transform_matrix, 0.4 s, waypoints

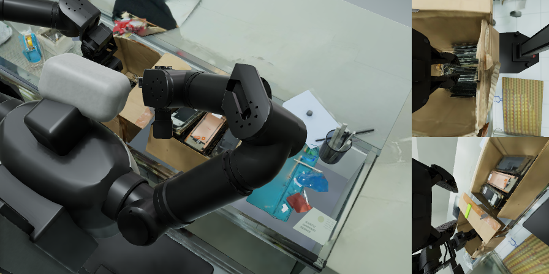R 369 29 305, 50 43 -75, -57 81 8, 83. L 350 239 123, 0 0 -100, 0 100 0, 20. Camera -163 -460 1216, 42 27 -87, 54 -84 0
right matrix: -0.649 -0.574 0.500 0.369 -0.391 0.815 0.428 0.029 -0.653 0.082 -0.753 0.305; gripper: 0.083
left matrix: -1.000 0.001 0.001 0.350 0.001 1.000 0.000 0.239 -0.001 0.000 -1.000 0.123; gripper: 0.020

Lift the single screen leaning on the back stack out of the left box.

right matrix: -0.648 -0.576 0.499 0.369 -0.392 0.813 0.430 0.029 -0.653 0.083 -0.753 0.305
left matrix: -0.985 0.002 0.173 0.476 0.002 1.000 -0.002 0.248 -0.173 -0.001 -0.985 0.085
